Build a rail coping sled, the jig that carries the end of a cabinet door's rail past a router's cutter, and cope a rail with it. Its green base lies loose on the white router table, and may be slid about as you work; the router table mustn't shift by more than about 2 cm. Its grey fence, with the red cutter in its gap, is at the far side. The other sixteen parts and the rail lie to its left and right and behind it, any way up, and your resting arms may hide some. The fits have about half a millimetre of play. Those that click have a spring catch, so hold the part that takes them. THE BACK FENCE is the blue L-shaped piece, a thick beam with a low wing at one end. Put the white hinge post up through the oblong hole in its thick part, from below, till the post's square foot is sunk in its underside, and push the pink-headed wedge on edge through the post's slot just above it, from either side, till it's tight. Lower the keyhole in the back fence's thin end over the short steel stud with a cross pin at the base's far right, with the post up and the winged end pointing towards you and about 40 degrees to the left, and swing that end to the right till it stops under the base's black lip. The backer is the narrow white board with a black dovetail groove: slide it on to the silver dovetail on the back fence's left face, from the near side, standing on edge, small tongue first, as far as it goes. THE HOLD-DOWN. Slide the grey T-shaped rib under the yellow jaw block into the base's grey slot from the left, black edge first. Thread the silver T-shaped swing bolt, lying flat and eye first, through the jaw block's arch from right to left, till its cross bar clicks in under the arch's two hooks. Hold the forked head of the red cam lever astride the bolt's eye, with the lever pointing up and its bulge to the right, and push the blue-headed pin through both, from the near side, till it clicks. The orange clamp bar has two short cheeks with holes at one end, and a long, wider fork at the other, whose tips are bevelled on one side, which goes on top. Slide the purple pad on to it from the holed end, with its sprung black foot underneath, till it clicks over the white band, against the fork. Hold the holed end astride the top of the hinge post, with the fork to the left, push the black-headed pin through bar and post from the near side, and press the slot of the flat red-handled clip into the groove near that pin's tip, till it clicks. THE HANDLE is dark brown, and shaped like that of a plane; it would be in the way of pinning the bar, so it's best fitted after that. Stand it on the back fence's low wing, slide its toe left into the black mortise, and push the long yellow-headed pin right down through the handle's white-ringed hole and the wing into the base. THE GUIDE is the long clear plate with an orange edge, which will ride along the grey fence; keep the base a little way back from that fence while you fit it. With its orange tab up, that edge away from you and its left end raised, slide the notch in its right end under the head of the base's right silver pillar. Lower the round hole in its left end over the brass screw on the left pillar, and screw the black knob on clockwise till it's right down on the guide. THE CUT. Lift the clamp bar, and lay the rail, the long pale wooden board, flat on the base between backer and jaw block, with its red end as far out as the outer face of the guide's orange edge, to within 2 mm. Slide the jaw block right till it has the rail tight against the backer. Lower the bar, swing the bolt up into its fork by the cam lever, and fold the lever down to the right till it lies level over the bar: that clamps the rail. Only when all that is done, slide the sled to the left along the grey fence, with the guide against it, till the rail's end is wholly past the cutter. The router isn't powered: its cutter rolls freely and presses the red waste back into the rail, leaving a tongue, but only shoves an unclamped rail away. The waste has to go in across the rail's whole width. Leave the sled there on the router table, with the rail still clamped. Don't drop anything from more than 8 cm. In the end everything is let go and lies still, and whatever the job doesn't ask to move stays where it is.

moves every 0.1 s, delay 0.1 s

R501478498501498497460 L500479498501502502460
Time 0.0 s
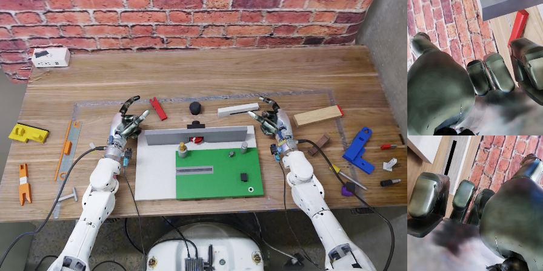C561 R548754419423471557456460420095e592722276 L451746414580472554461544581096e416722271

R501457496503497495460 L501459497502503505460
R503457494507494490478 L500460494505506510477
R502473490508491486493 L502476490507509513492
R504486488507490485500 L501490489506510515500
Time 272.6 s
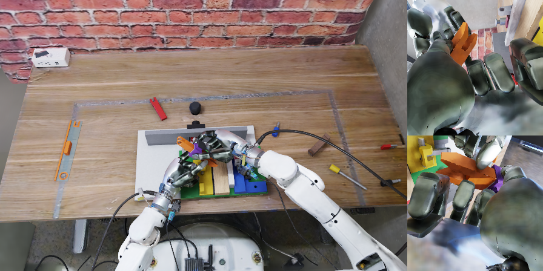C561 R495732366401510493502457410030e607714271 L503739362586456527497548588027e430729233

R502503500
R502503500
R502503500
R502503500
R501503500
R501503500
R501503500500499500518
R501502500500499500518
R501503500499500500514
L502500499
R499498501 L502500499
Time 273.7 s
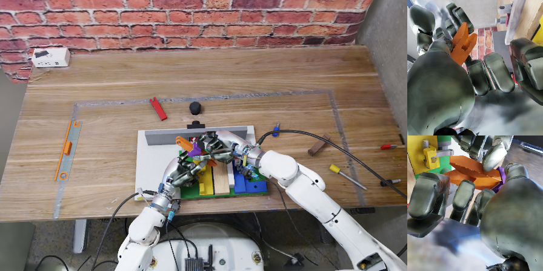C561 R496734366401511493502457410041e608714271 L502739363585456528497548588027e430729233

R499498501 L502500499
L502501499
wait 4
R509499500
R516498500
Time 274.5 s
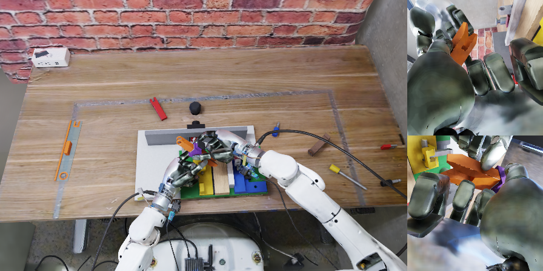C561 R496733366401510492503457410041e608714271 L502739362585456527497548588027e430729233

R520500502
R516500502
R513500501
R511500501
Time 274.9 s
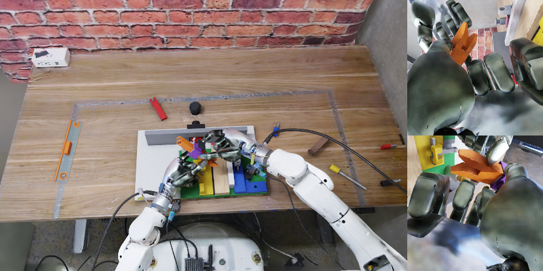C561 R501732366401510492503457410041e611712269 L502739362585456527497548588027e430729233

R510501501
R510501500
R510501500
R509500500
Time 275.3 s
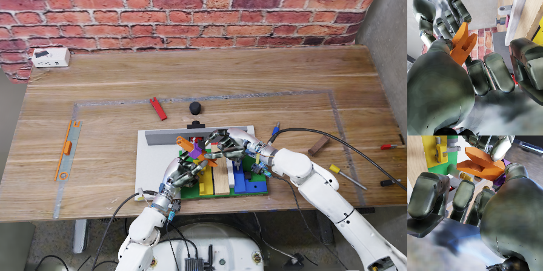C561 R505732366401510492503457410041e612711268 L502739362585456527497548588027e430729233

R506500501
R503501500
R502501500
hold
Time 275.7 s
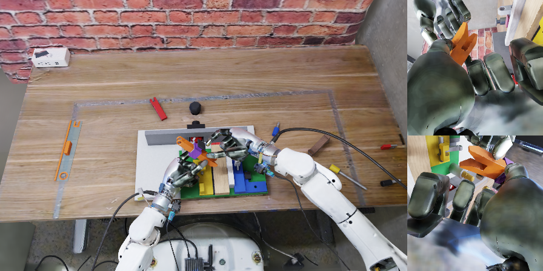C561 R507732367401510492502457410041e613710267 L502739362585456527497548588027e431729233

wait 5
R514504498502499494492
R529508496503497489492
R532506497503497488500
R531506497503497488500
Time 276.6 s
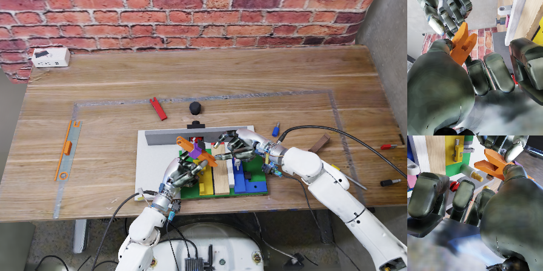C561 R514734366402520490501459409036e617705267 L502739362585456527497548588027e431729233

R533507496503496488500
R531507497503497489500
R532507498503497488500
R534508496503496487500
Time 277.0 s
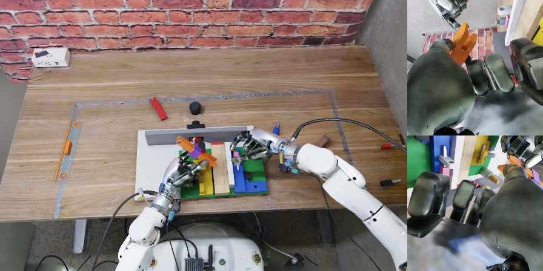C561 R527737365408536487499463407036e624696265 L502739362585456527497548588027e431729233

R532507497503497488500
R532508497503497488500
R534508496503496488500
R532507497503497489500
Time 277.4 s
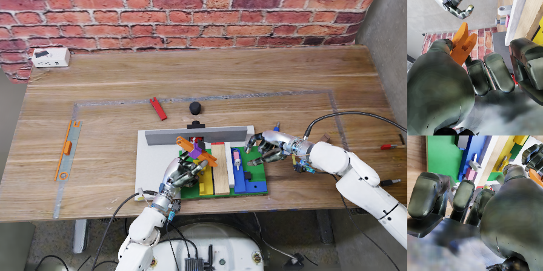C561 R540740364416552484498468405036e628687264 L502739362585456527497548588027e431729233

R532508497503498488500e502497489
R534509495503497487500e500502487
R530506496503497490500
R531506497503497489500
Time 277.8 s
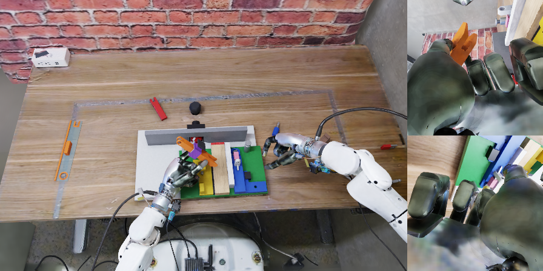C561 R553744362427567483498473404036e630684260 L502739362585456527497548588027e431729233

R534508496503497487500
R531507496502497489500e499505489
R531507496502497489500e497510488
R533507497503497489500
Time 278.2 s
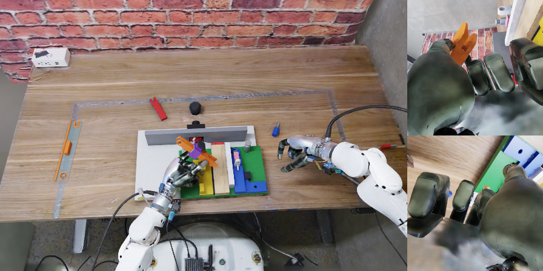C561 R566747361441579483498478403036e631682256 L502739362585456527497548588027e431729233

R530506497503497489500
R531508496503497489500
R533508495503497488500e498504488
R532508496502498489500e498506488
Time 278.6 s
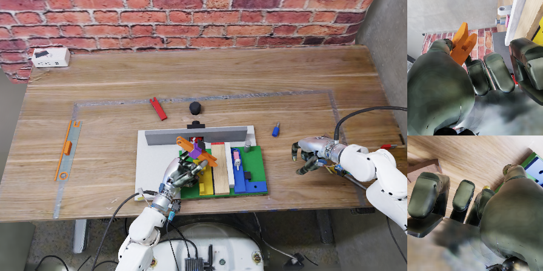C561 R579750360456588485500483401036e631682252 L502739362585456527497548588027e431729233

R530507496503497489500
R533508496503496488500
R531508495502497489500
R532508496503498489500
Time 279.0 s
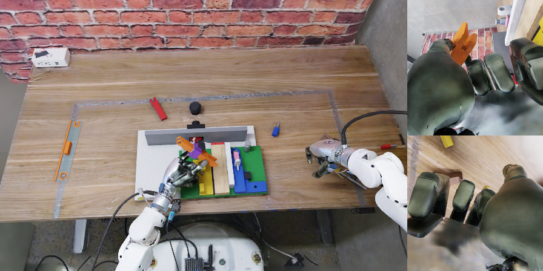C561 R593753359472595487502487401036e631682248 L502739362585456527497548588027e431729233

R533508496504497488500e498503488
R530508495503497489500
R530508496502497490500
R533508496503497489500
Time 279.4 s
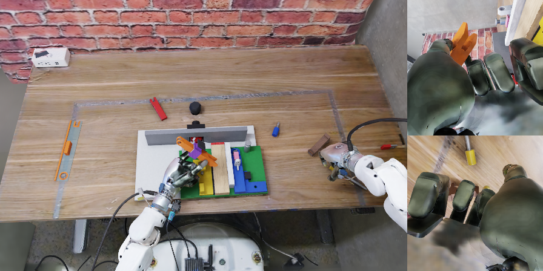C561 R605757358489599491505491401036e630682243 L502739362585456527497548588027e431729233

R531508495503497489500
R530509494502497489500
R533509495503497488500
R531509495503497489500
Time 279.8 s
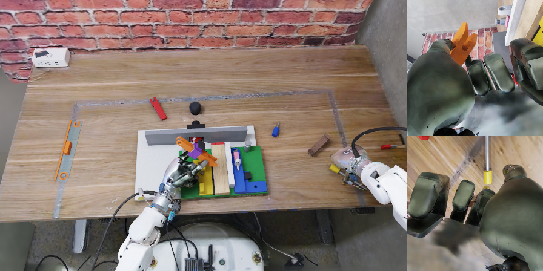C561 R619759357507600496509495401036e630681240 L502739362585456527497548588027e431729233

R530510494502497489500
R533509494502497488500
R530509494502498490500
R530510494502497490500
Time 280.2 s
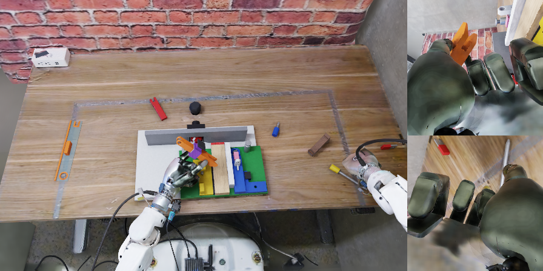C561 R632763356523597501513498401036e630680237 L502739362585456527497548588027e431729233

R531510495503497489500
R529510493502498490500
R516508494501499494500
R513506496501499495500
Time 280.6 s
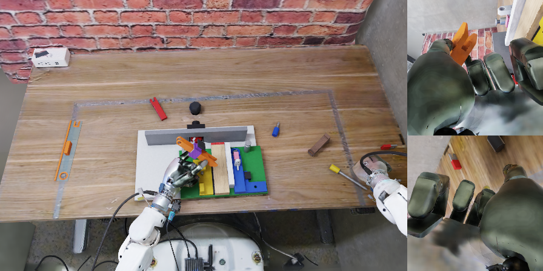C561 R644765355537593506517499401036e630680234 L502739362585456527497548588027e431729233

R514506497501498495500
R515506496501498495500
R512505497501499496500
R509504497501500497500
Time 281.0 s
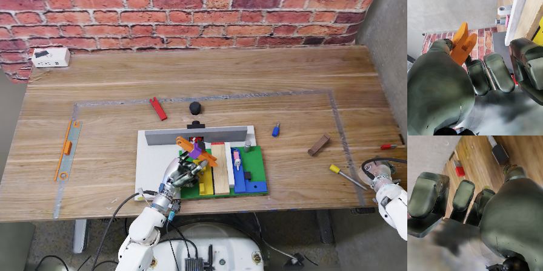C561 R649767354544589509519500402036e630680234 L502739362585456527497548588027e431729233

R507504497501499498500
R506504498500499498500
R507504498500500497500
R507503499e498505498
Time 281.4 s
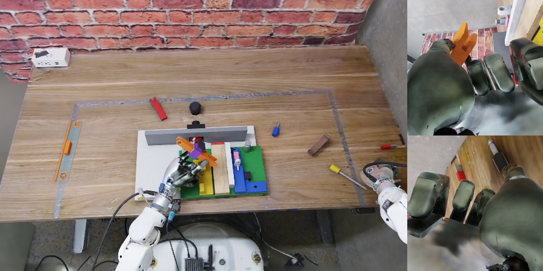C561 R653768354547588510520500402036e630680233 L502739362585456527497548588027e431729233

R504502499501499498500e498505497
hold
hold
hold
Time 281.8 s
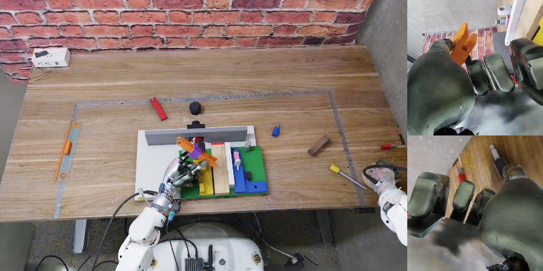C561 R655768354550586511521500402036e629681233 L502739362585456527497548588027e431729233

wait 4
R501503501
R503505501
R505506501
R505506502
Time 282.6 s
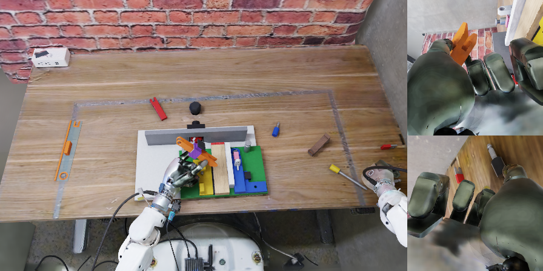C561 R655770353549586511521500402036e629681233 L502739362585456527497548588027e431729233

R504506503500501500500
R504506502
R504505502
R505506502
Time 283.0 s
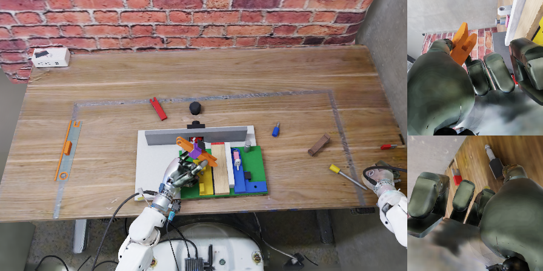C561 R656773354549587510520500402036e629683234 L502739362585456527497548588027e431729233

R505506503
R505505502
R504505502
R504506502500501499500
